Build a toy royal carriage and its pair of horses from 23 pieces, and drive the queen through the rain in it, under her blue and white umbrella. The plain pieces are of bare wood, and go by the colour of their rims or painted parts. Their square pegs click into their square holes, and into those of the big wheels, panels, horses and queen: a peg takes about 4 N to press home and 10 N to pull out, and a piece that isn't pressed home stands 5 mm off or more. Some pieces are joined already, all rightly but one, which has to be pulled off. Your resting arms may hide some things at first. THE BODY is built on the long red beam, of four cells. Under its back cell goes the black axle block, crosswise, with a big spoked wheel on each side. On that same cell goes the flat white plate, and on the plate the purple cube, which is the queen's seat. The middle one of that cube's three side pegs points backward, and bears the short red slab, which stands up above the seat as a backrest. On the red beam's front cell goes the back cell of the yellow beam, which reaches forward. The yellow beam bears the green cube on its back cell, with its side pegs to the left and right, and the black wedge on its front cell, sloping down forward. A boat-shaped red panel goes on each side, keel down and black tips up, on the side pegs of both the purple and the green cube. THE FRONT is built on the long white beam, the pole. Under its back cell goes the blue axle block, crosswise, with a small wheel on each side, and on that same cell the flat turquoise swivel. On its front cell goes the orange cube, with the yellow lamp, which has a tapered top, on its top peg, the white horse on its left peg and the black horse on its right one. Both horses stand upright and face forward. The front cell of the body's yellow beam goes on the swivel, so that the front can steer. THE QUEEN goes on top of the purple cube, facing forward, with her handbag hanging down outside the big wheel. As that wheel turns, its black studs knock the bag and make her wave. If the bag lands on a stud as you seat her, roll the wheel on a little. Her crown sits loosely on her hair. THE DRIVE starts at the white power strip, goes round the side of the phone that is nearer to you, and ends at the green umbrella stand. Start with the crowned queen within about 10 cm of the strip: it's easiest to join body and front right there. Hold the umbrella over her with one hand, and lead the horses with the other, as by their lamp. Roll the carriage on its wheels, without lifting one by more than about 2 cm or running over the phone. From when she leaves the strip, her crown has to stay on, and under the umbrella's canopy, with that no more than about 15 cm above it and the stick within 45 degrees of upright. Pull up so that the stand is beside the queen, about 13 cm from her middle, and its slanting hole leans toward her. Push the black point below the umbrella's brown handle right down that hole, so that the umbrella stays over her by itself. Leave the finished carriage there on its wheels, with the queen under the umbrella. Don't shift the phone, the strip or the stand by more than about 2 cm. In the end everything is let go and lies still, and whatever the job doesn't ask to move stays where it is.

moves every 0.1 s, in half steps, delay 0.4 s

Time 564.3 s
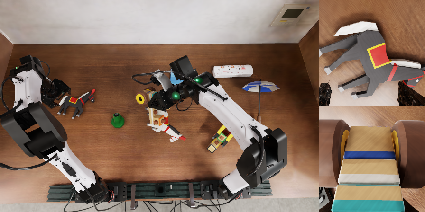C567 R496668325430571500554554564031 L397697344502599511560490579067

L505512510497474503500
L505512512499482504500
L503514511501488504500
L501514511501492502500
L505520506
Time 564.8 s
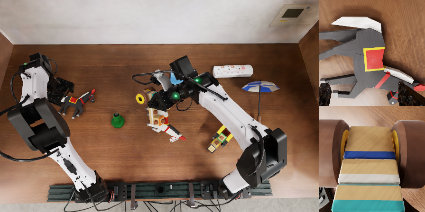C567 R496668325430571500554554564031 L399700346500600506536495593067

L506520502
L506516500
L506512500
L506510500
L506510500
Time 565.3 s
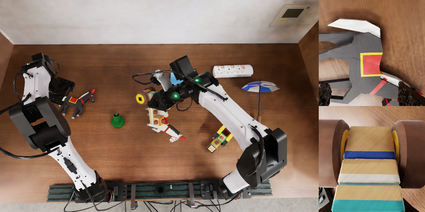C567 R496668325430571500554554564031 L399702348499600507532494594067

L506510500
L506510500
L506510500
L504506499
hold
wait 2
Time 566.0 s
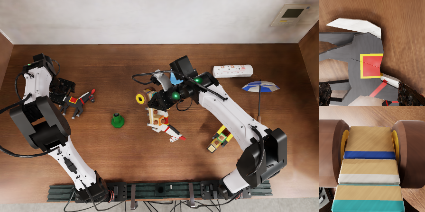C567 R496668325430571500554554564031 L399703348499600506531495595067

L500518500
L500530500496500499500
L501534496494500498500
L501532498494500498500
L500524500496502499500
L499520502
